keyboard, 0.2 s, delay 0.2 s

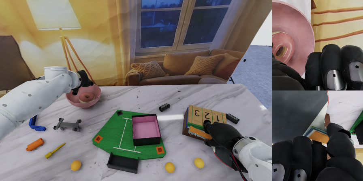R 279 486 231, -27 95 16, -47 2 -88, 25, tips -55 -111 191, -44 -146 200, -50 -116 104, -25 -109 113, -14 -106 107. L -334 459 536, -56 76 32, 49 0 87, 85, tips -53 88 213, -39 192 218, -23 116 122, -2 110 119, 11 106 111. Camera 619, -1 69 72, 100 2 0

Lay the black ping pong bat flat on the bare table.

R> d17 f22 s12 k1 e5 l1 x25 L> z3
